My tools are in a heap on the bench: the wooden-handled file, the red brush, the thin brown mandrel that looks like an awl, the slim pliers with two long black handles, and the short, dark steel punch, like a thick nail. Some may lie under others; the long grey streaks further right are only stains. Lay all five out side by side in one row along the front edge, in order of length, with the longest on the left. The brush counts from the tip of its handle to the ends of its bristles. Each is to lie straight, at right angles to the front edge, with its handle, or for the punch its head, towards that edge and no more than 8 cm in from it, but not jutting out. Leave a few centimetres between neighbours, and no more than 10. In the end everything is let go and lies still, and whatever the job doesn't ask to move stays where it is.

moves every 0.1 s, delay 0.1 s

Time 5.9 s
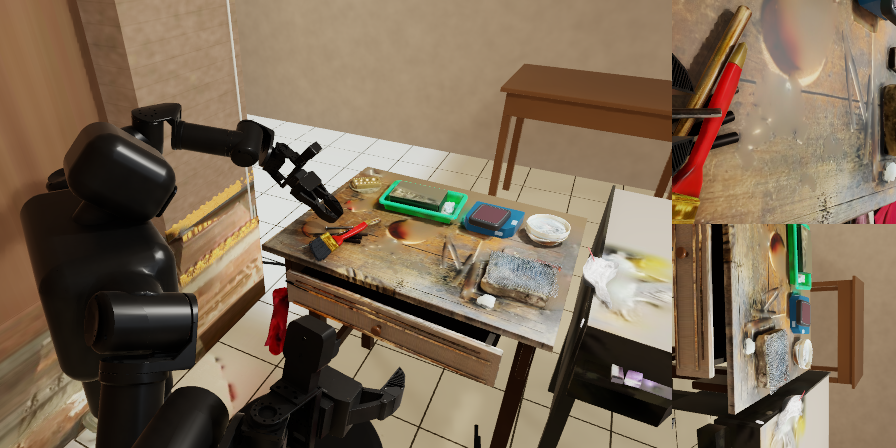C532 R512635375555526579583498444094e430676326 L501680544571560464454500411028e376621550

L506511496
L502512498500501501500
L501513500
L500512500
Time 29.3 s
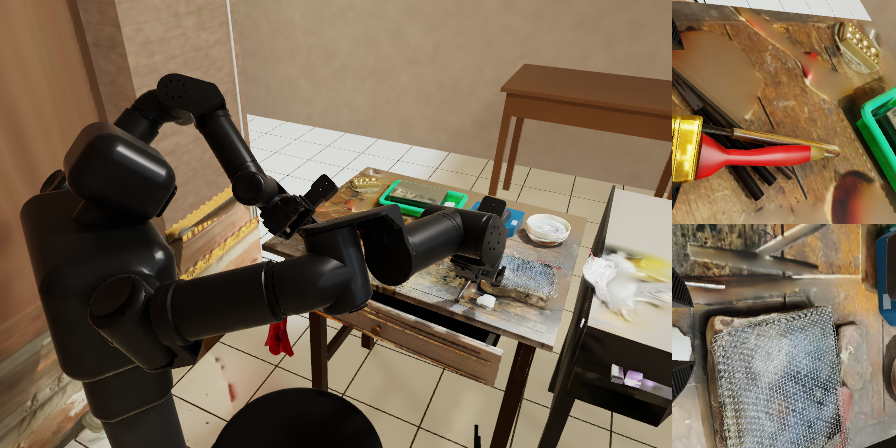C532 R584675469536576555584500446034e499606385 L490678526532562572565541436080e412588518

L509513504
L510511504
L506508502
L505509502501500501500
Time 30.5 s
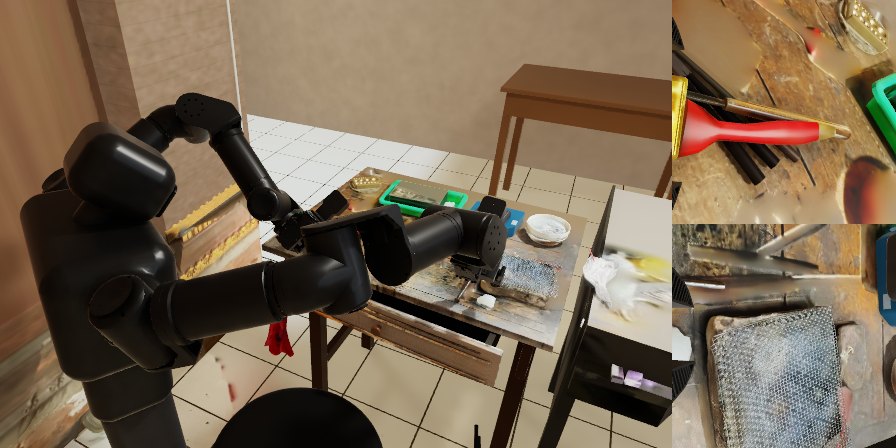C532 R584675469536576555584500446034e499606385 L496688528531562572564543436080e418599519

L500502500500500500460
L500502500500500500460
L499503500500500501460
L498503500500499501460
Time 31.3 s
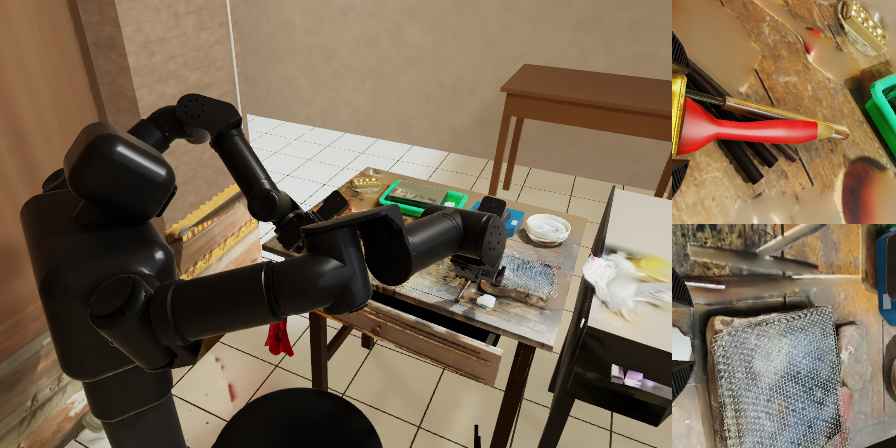C532 R584675469536576555584500446034e499606385 L496688529531561573564543437057e417598519

L509481492496509499490
L517477485495517498490
L515480488496516498490
L511487491496512499490
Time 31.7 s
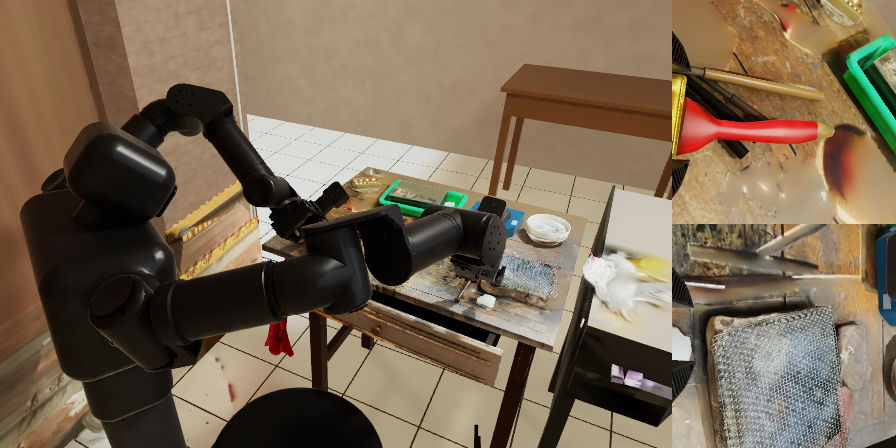C532 R584675469536576555584500446034e499606385 L500682525542564564553539425057e413595522

L505494496498506499490
L502496499e497504506
Le499505505
hold
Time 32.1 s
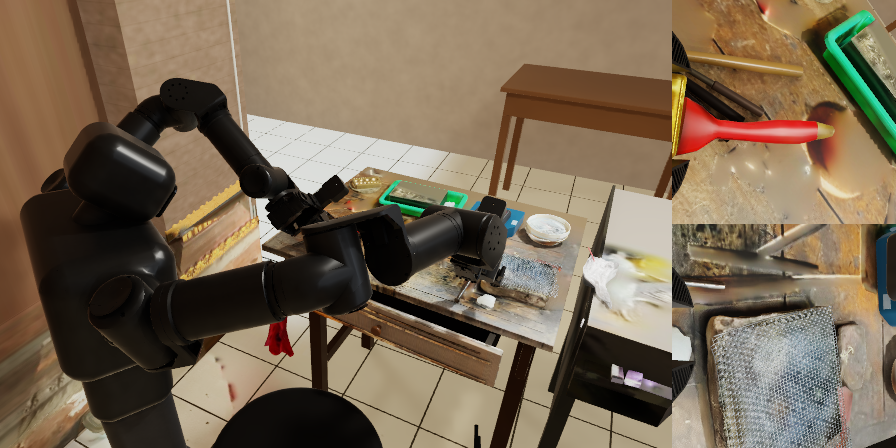C532 R584675469536576555584500446034e499606385 L502679523548565559547537420057e410593524

hold
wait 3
L503502497497508500490
L507504494495516500490
L506503496495517500490
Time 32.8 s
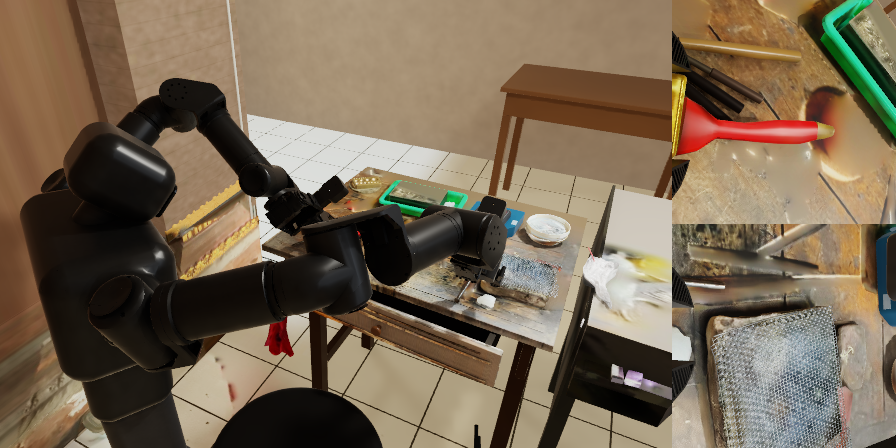C532 R584675469536576555584500446034e499606385 L503680522553567552540534415057e408593526

L505504495495517500490
L505504495495518501490
L505504495495518501490
L507502496495517501490
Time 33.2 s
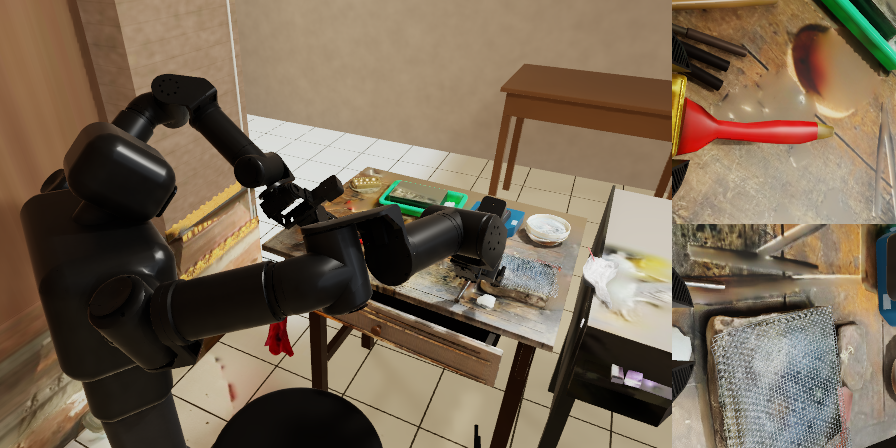C532 R584675469535576555584500446034e499606385 L506682518564571530515527405057e402592531

L506503496495517501490
L507502497495517501490
L506503497495517502490
L507503497495517502490
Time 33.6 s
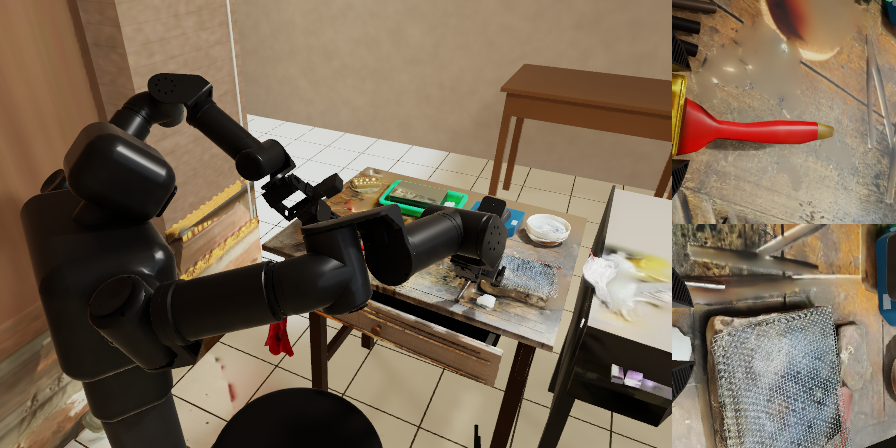C532 R584675469535576555584500446034e499606385 L509683515568573506488519403057e399593533

L507504497495517502490
L506505497496517502490
L506506496496517503490
L506506495496517503490
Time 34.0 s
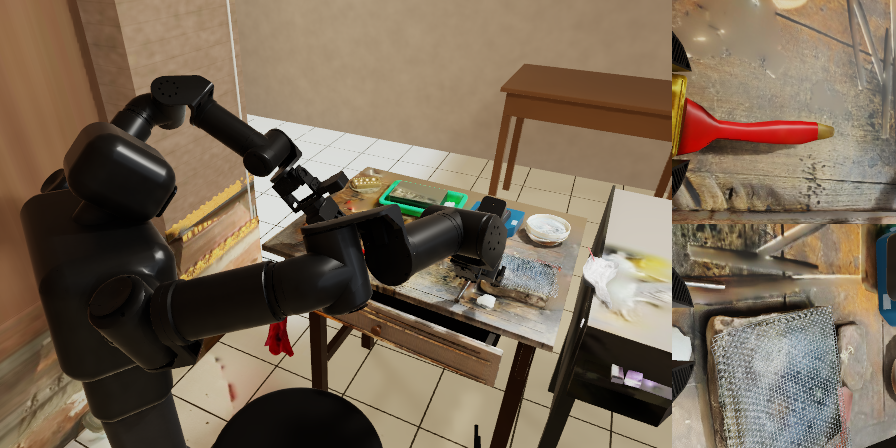C532 R584675469535576555584500446034e499606385 L511685512564575483462512408057e400595534

L507506496496517503490
L506507497496517504490
L506508497496517504490
L505510499497512502490
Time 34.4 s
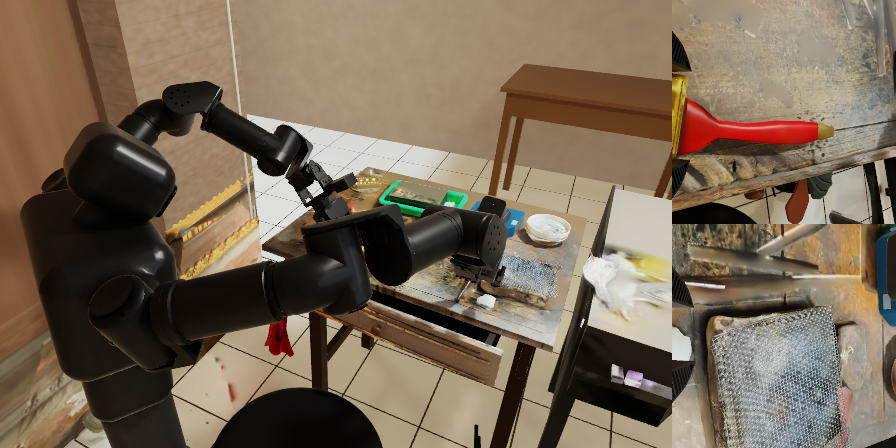C532 R584675469535576555584500446034e499606385 L513687510552576463439503421057e405599532

L502513501498507501490
L500513500499504501490
L500511500
L500506499500500501516
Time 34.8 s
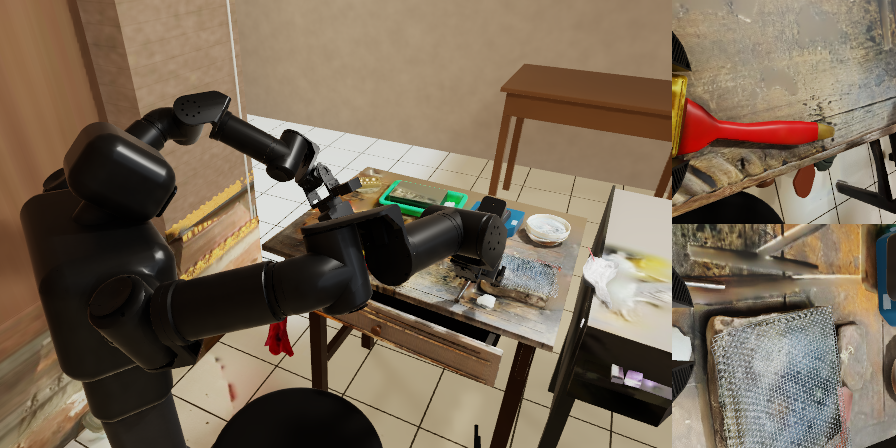C532 R584675469535576555584500446034e499606385 L514691510548576456431501427057e409604531

L499504499500500501516
L499502499500500500513
L499501500500500500506
L498501500
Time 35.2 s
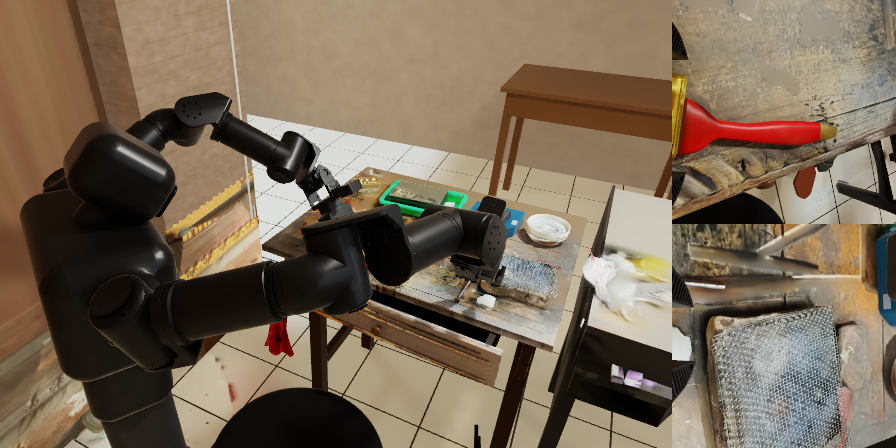C532 R584675469535576555584500446034e499606385 L515692510548576456432501427071e409605531

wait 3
L499491499
L500481499
L492471505500500500491
L482468509500500500491
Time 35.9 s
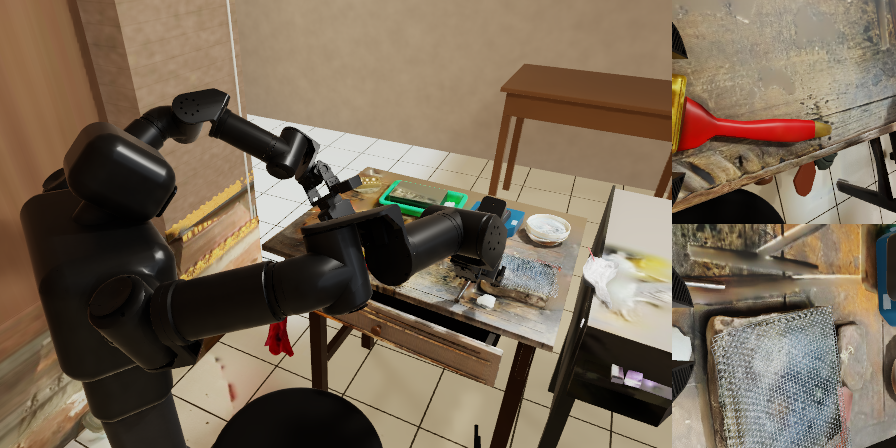C532 R584675469535576555584500446034e499606385 L513687510547577456431500427071e407602531

L480474511500500499480e475485512
L482483508500500499484e479491510
L481485507500500500477
L480482510500501500484
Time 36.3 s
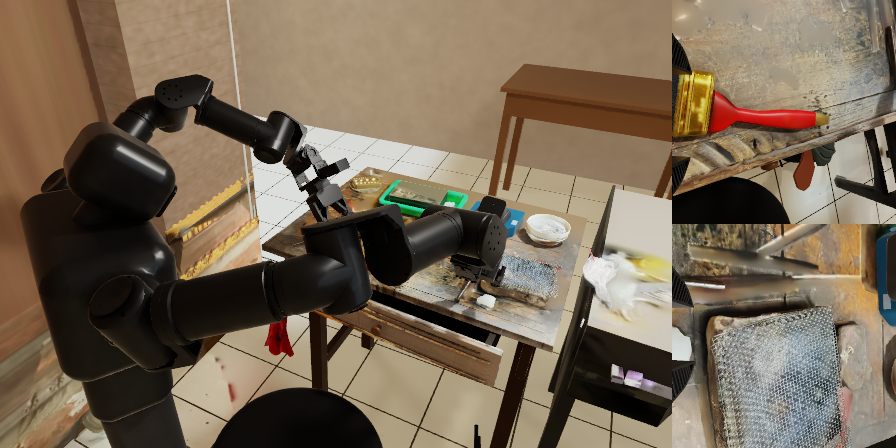C532 R584675469535576555584500446034e499606385 L506678514547576456432500427050e398596535

L480482511500500500483
L481485510500500500490
L477482510500500500494
L474479514
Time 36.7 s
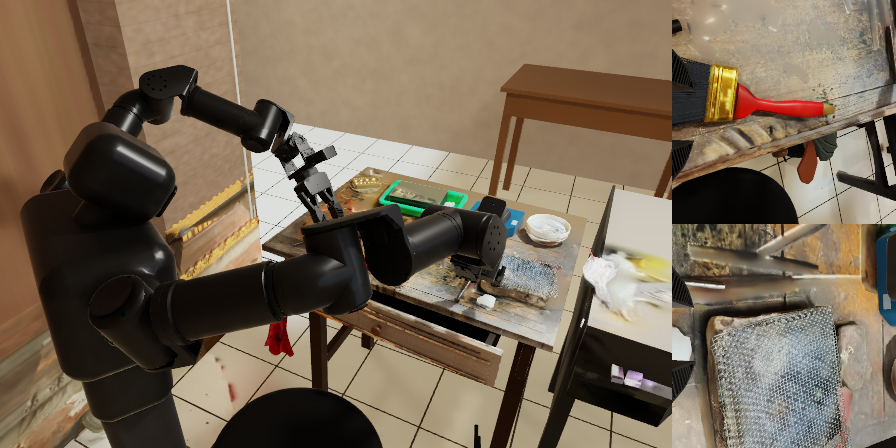C532 R584675469535576555584500446034e499606385 L497672518547576456431500427032e390592537

L484486509
L496495502
hold
hold
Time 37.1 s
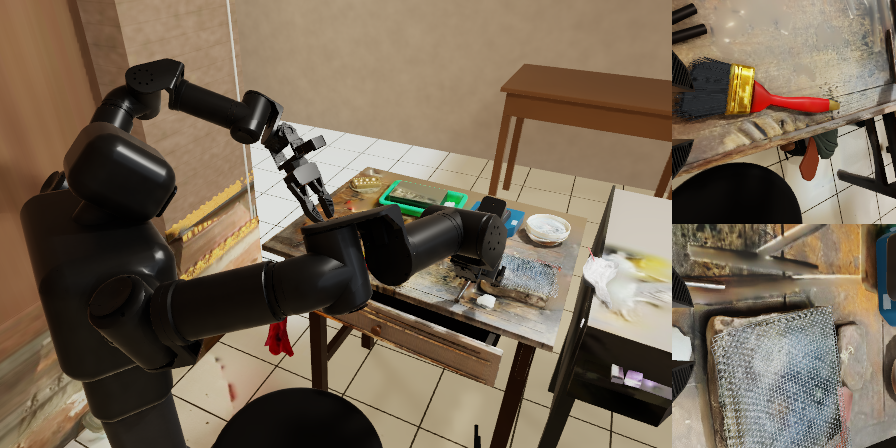C532 R584675469535576555584500446034e499606385 L492667521547576456432500427031e383590539

hold
R500499503501499500500e500500502
R498496511502495499500e500502503
R495492522504490498500e500503506
R488490533507485497500e501505508
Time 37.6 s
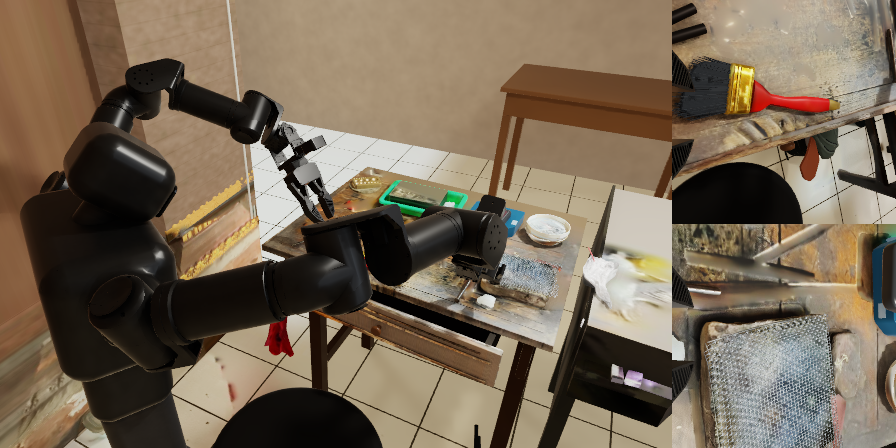C532 R583674472533574558587500451034e499606386 L492667521547576456432500427031e384590538

R481490537507480496500e501507509
R472491539506475497500e501509511
R463492538506471497500e501510513
R455495533505469497500e500510512
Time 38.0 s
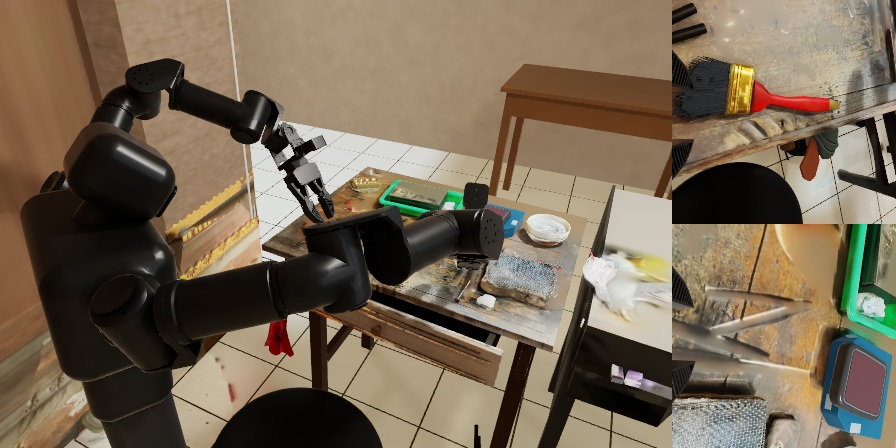C532 R573669487514566574598499482034e500609390 L492667521547576456432500427031e384590538

R448502523501467497500e500510512
R444506514499466498500e500511513
R444509505497467499500e500510512
R449513495495469499500e499510510
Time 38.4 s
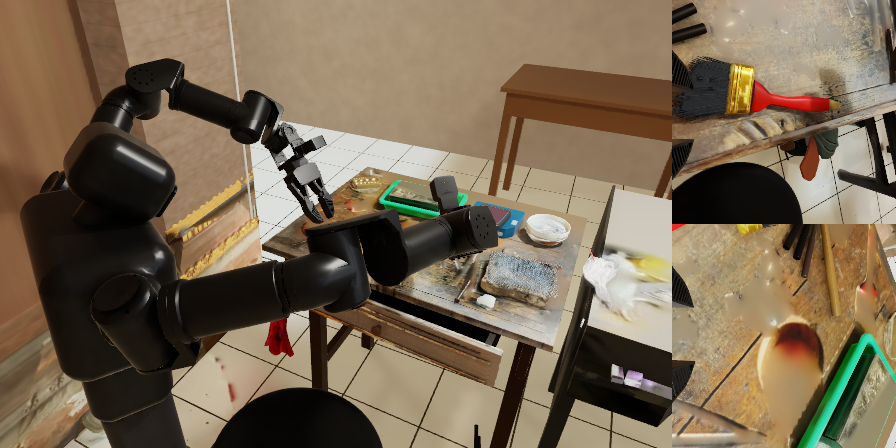C532 R550670495479565573595496531034e500613394 L492667521547576456432500427031e384590538

R455513490495472499500e499509509
R465513487495477499500e499507507
R475511487495483499500e499505505
R486507492497491499500e500503502
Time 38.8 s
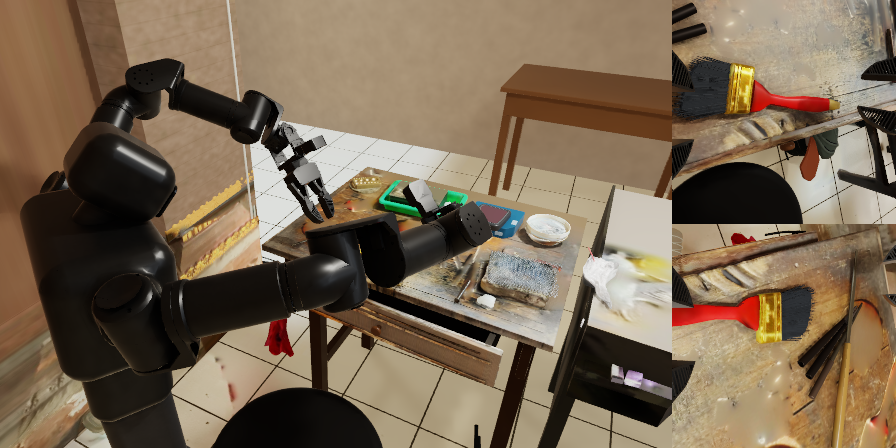C532 R533675490455571554576499564034e499616398 L492667521547576456432500427031e384590538

R495502498499497499500e500501500
R498501500
hold
hold
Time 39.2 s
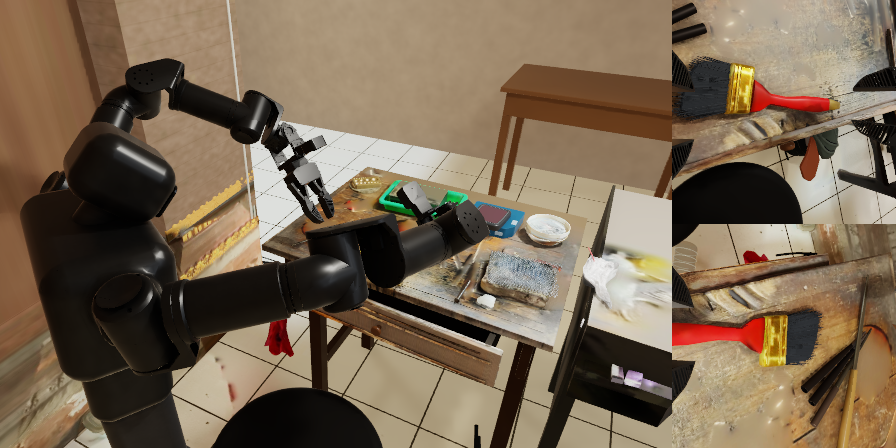C532 R530676489453572551573500568034e499616398 L492667521547576456432500427031e384590538

hold
R497505503
R494508506
R491510508
R490511509
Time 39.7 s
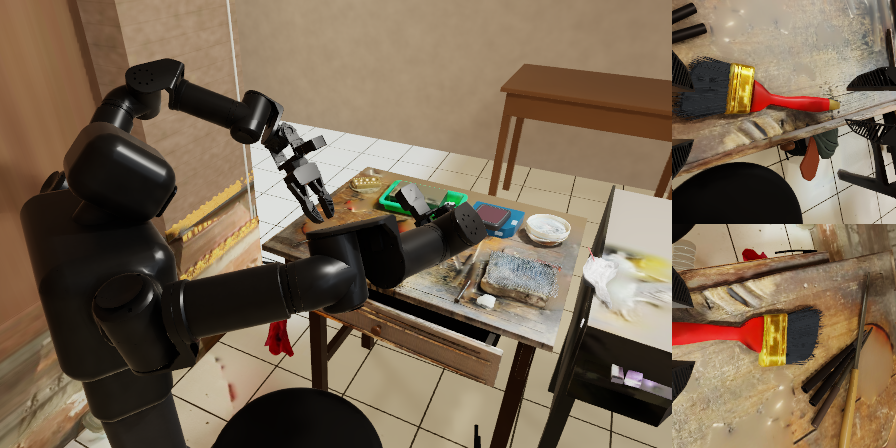C532 R529678491453572551573499568034e499617399 L492667521547576456432500427031e384590538

R491511509
R491511508
R491511508
R491511508
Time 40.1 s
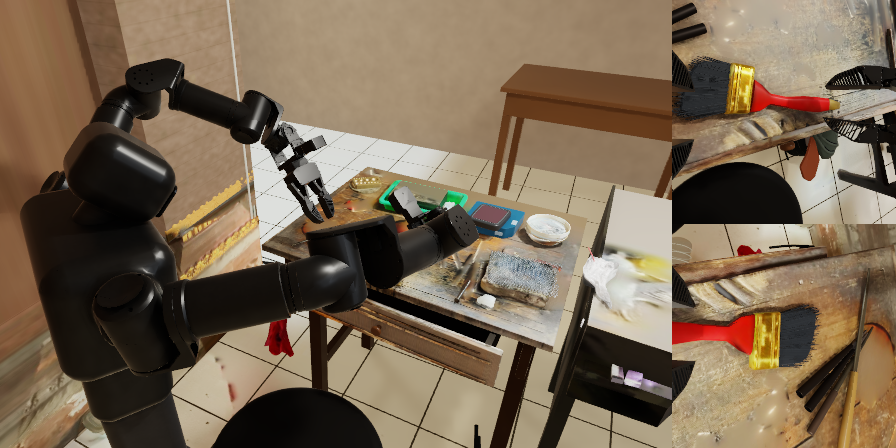C532 R526681494453572551573499568034e499618400 L492667521547576456432500427031e384590538

R493508506
R494509505
R494511506
R493513507
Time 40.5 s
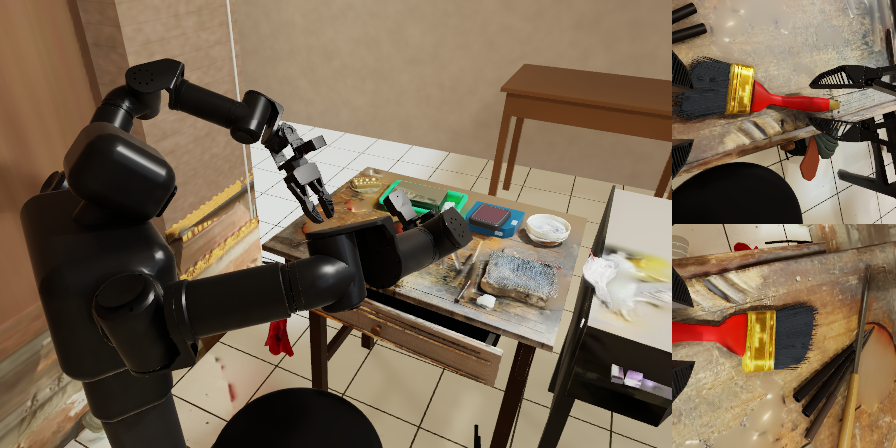C532 R524685497453572551573499568034e499619401 L492667521547576456432500427031e384590538

R495513504
R498513502
R501511500
R500508500
